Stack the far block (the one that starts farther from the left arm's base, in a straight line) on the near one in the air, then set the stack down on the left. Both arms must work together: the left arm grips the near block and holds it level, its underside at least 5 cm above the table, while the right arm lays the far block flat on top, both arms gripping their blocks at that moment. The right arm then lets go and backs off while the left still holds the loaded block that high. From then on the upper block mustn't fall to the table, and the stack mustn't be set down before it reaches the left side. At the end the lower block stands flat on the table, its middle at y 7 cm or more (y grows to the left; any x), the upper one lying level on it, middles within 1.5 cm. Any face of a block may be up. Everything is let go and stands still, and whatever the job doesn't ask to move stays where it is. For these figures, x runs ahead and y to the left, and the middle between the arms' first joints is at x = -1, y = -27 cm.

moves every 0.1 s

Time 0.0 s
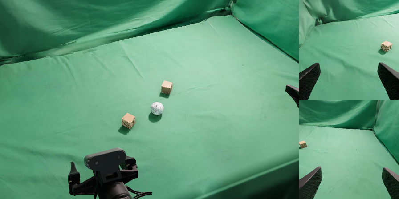C545 R606657427459527587590495544100 L465663365458529586591516539100

R494501501497498499470 L500500502497501499470
R489501503495495497470 L501500505495502499470
R481501506493492496483 L501499509493504498483
R474497508493490495500 L502496513493505499500
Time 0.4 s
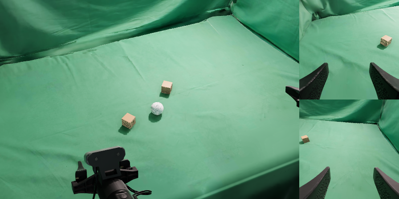C545 R602660427456536582587496549071 L466665366460537584592517536070

R468497510493489495500 L502495518493506500500
R464498512494488495500 L502496521494507500500
R461500513495488495500 L503498524495508501500
R458501514495488496500 L503500525496509502500
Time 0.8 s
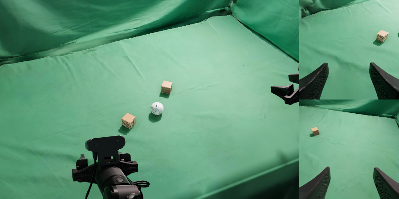C545 R593662430449546573581496559071 L466666371466546582594520528070

R457502515496488496500 L504501527497510502500
R457503516497489497500 L504501528497511503500
R457504516498489498500 L504502529497511502500
R456504516499488498500 L504502529497512502500
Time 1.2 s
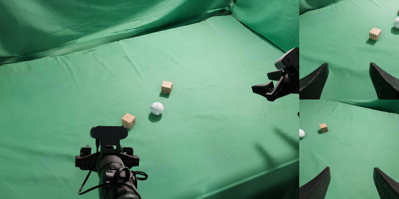C545 R579665435444554562572496569071 L469670380476552582596523513070

R456504516500487499500 L504503529498513501500
R455505515500487500500 L504504529499514499500
R455506514500487501500 L505505530499515496500
R456507514500488501500 L508506530499516495500
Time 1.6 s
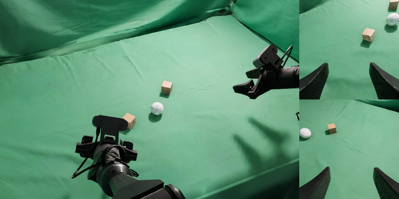C545 R566669440438557553563496578071 L470673389489556582597524497070

R456507515500488502500 L508506529499517494500
R455507514501488502500 L507506528499517494500
R455508514501488503500 L507506527499517493500
R456508514501488503500 L508509525499518492500
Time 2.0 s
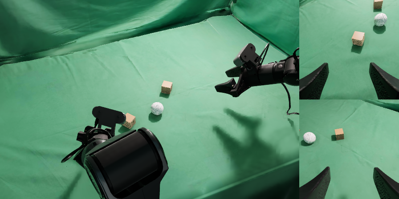C545 R553673445431557545553497585071 L472677397508559580596517477070

R456508514501488504500 L506507524500517491500
R456508513500488504500 L506507523500517491500
R456509513500488505500 L506506521500516491500
R459508513501489505500 L505505518500515491500
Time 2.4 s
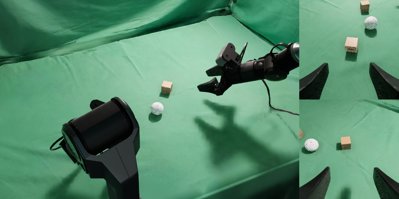C545 R539677449425555536543499590071 L474680404528559576591509459070

R470505508501492504500 L504503512501510493500
R474504507501494503500 L503502509501508494500
R477504507501495503500 L502502508500507494500
R477503506501495503500 L501501508500506495500
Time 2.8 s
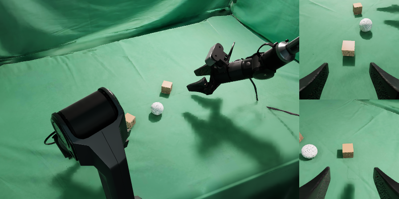C545 R532680453421553532538500593071 L475681407539557572587504450070

R479503505501495503500 L501501507500505495500
R485501502500496502500 L501500505501503496500
R487500502500497502500 L500500504501502497500
R488500501501497502500 L500499504500502497500
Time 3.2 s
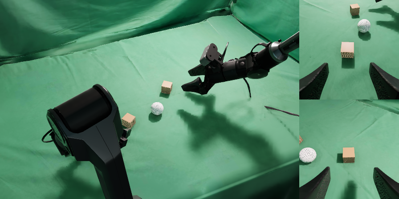C545 R528681454420552530535501594071 L475682408543556571585502447070

R488500502501497502500 L500499504500502497500
R489500501501497502500 L500499504500502497500
R489500502501498502500 L500499503501501497500
R489500501501497501500 L500499503501501497500
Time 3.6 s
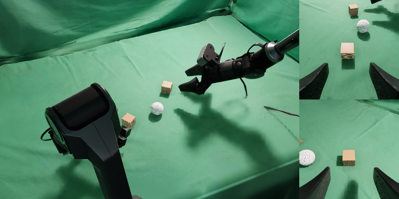C545 R526682455419551529534501594071 L476682409546556570583501445070

R490499501 L500499503
R492499501 L500499503
R494499500 L499499503
R495500499 L499499502
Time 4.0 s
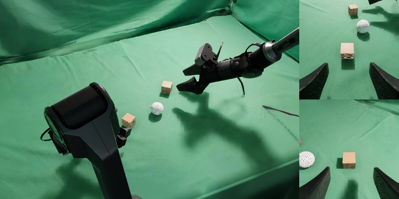C545 R524682455418551528533501594071 L476683409546555569583500445070

R496500499 L499498502
R496500500 L500498502
R497500500 L500498502
R497499500
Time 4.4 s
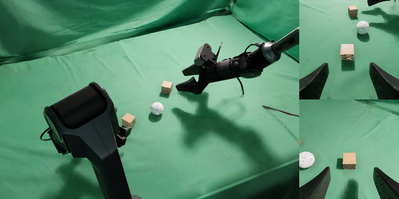C545 R524682455418550528533500595071 L476682410547554570583500444070

R498499499
hold
hold
hold
hold
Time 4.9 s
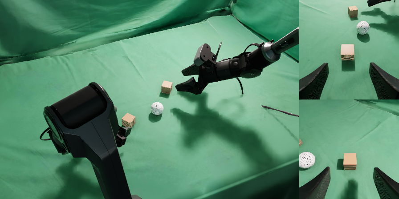C545 R523682455418550528532500595071 L476682410547554570583500444070

R493504502500500502486 L503504507502501498486
R486509503501500504486 L507508514505501497486
R478515506502500505490 L511513521507501496490
R474518509502501505500 L515515525509502497500
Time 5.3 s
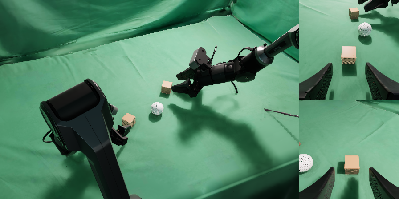C545 R518686456416548527531501595055 L477686414549549572583498444055

R477516510502502504500 L515513522507502498494
R481513509502502502500 L513511518505501499495
R488509507 L509508513
R492506505 L507507509501500501500
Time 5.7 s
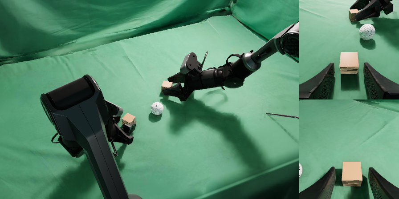C545 R513691458416546528532501595055 L481690419551545573583499444050

R495505504 L505505506
R497503504 L504504504
R498501503501501500460 L503503503500501502460
R500500503501501500460 L502502502500501502460
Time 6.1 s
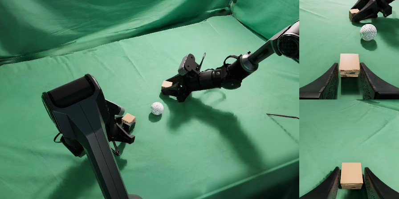C545 R511692458416546528532500595035 L482691420551545574583499444033

R500499502501501500461 L502501501500501501464
R500499502500501500473 L502501500499501501471
R500499502500501500473 L502501500499501501471
R501500502500501500473 L502501500500501502471
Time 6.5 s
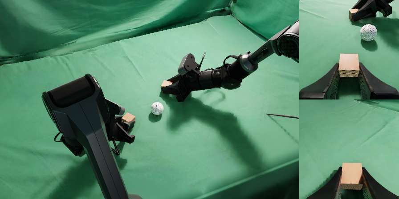C545 R511692458416545529533500595029 L482691421551545574583500444030

R500492499500499500490 L502493499501500501490
R499485496501497501490 L502485498
R497477487500494501490 L503479497502499500490
R494471479500492501490 L505475495502500499490
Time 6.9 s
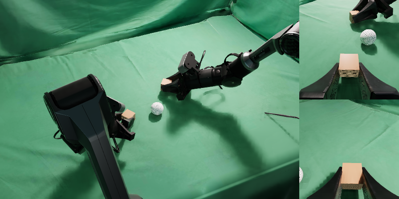C545 R510688457414544526530500596029 L482687421550544575583502444030

R493471471500490501490 L508478492
R492474465499488500490 L510480491
R493477462499486499490 L511484490
R493479460498486499490 L511486489
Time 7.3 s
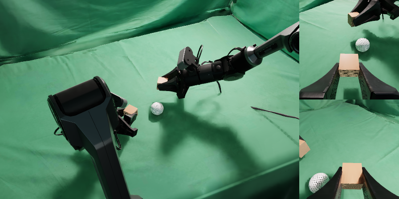C545 R506679447411542515516501599029 L484680419550543575583502444030

R493479460499486498490 L511489488499501500490
R492479460499485498490 L511490488498502500490
R492478460500485498490 L512492488
R491477461500486499490 L512493488
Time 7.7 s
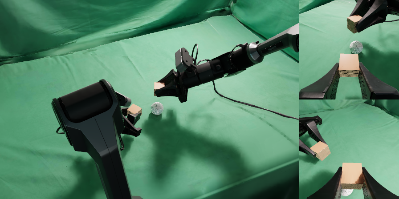C545 R503673434410544499500502600029 L487677417551543574582502442030

R491476461500486500490 L511494488497501499490
R491476464500488500490 L510495489497501499490
R494481473500490500490 L508496492
R495483477500492500490 L507497493
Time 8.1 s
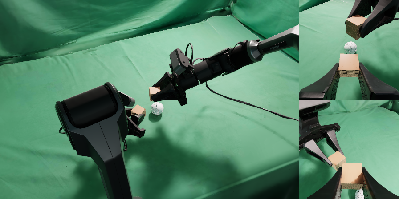C545 R500668423411545488487502599029 L490676414552544573581500442030

R496486480500493500490 L506497493
R496486482500494500490 L506497493499501500490
R497487485500495501490 L505498494
R498489489500497501490 L504498495
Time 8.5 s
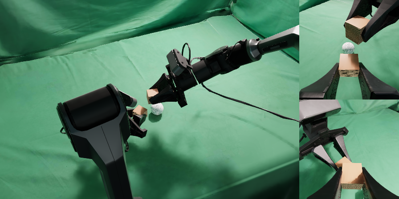C545 R499665418412545483481502598029 L491675413553545572581500441030

R499490491500497501490 L504499495
R499491491 L504498495
R498490491501497500490 L504498495
R498490490501497500490 L503498495
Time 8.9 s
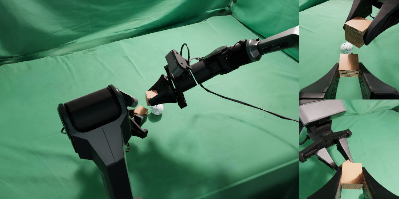C545 R498664416413545480479502598029 L492675413553545572581500441030

R498490491 L504498495
R499492494 L503499496
R500493497 L502499497
R501494499 L501499497
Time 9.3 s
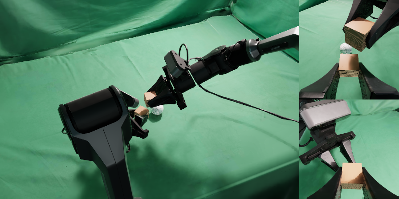C545 R497663414413545479477502597029 L492674412553545572580500441030

R501494501 L501499497
R501495501 L501499497
R501495501 L501500498
R501496501
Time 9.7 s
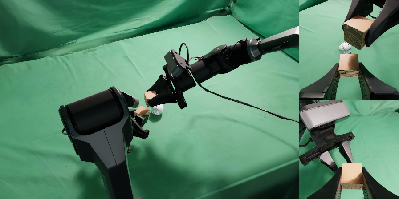C545 R497662413413545479477501597029 L492674412553545572581500441030

R500497501
hold
hold
hold
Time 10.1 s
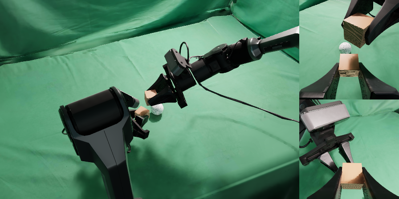C545 R497662414413545479477501597029 L492674412553545572581500441030

hold
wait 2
R493502497
R487504494
R488505494
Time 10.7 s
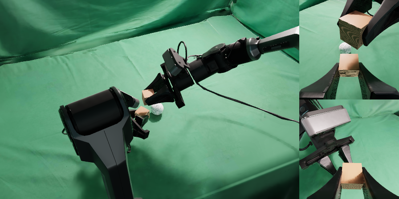C545 R495661413413544479476499597029 L492674412553545572581500441030

R490512495
R492516498
R492517499
R493516499
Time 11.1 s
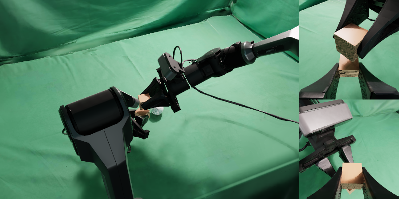C545 R493664411413545479477501597029 L492674412553545572581500441030

R495515499
R496514500
R497513500
R498513500
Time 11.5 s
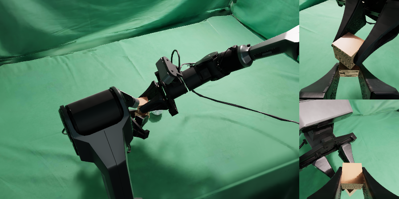C545 R492666411413545479477501597029 L492674412553545572581500441030

R499512500
R500511500
R500510500
R501509500
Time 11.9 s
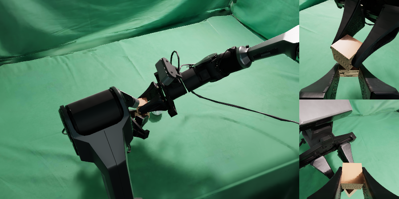C545 R491667411413544480477500597029 L492674412553545572581500441029

R501509500
R501509500
R501509500
R501507500
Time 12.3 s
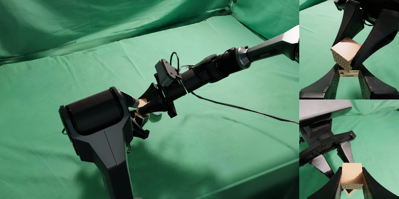C545 R491668411413545480477500597029 L492674412553545572581500441029

R501504499
R501503499
R501503499
R501503499
R501502499
R501502499
R501502499
hold
R501501499500499500533
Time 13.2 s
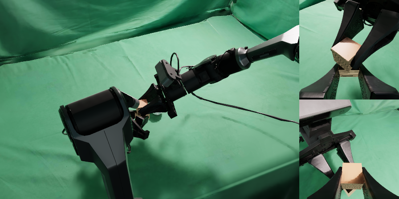C545 R491669411413545479477501597031 L492675411553545572581499441029

R501500500500499500533
R506494501500499500527
R511486501500499501507 L499498502
R519477501500500501500 L498498503
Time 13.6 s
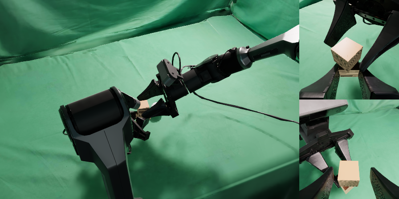C545 R493669412414546479477501597060 L493675411554546571580499440029

R524469502500502501500 L498498503
R525462508500507502500 L498499502
R524460511500510502500
R523461513501513501500 L491500498499499500490
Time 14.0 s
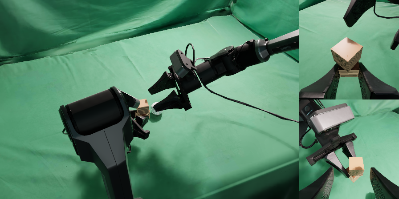C545 R501659411412545483482502598060 L492674412553545572581500441029

R523462514501514501500 L483500497499497500490
R520465514501513501500 L472500494499493500490
R517469512501511501500 L466500492500491500490
R510478510501508500500 L462500490500488500490
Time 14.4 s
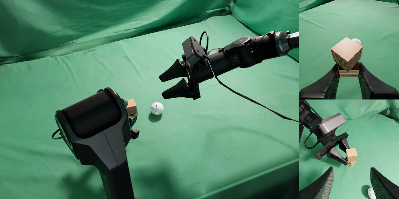C545 R507650414411545493493502600060 L482674411546545577586500449029

R506486508501505500500 L461501489500487500490
R503491506501504501500 L462502488499486500490
R501491505501503501500 L462503488499485500490
R501491505502502502500 L462503488499484500490
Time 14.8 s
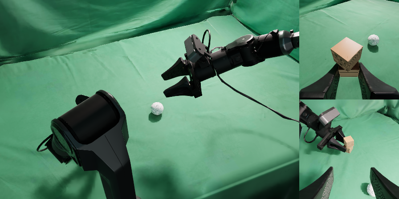C545 R508650414411546495495502600060 L469673408532545583594500465029

R500490505502502502500 L461504489499482500490
R500492504 L459506489499482500490
R500494504 L458509489499482500490
R499496503 L459513489498483500490
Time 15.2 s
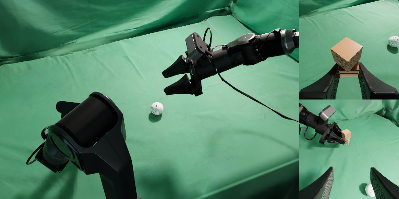C545 R508648415411545496496501600060 L455673405514543589599500484029

R499497502 L460518489498484500490
R499498502 L464526490497487500490
R499498501 L468528491497490500490
R499498501 L477523493498494500490
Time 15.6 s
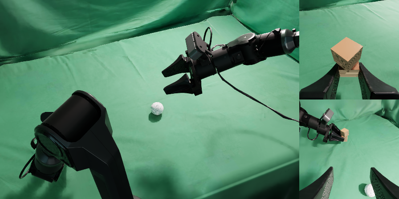C545 R508648415411545496496501600060 L443680403501545589600500499030

L484521495499496500490
L489519497
L492519498
L493516499
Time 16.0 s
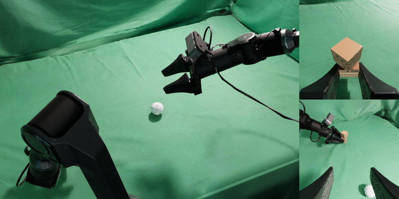C545 R508648415411545497496501600060 L439685402499545589600499502030

L496514499
L498513499
L499512499
L499511499
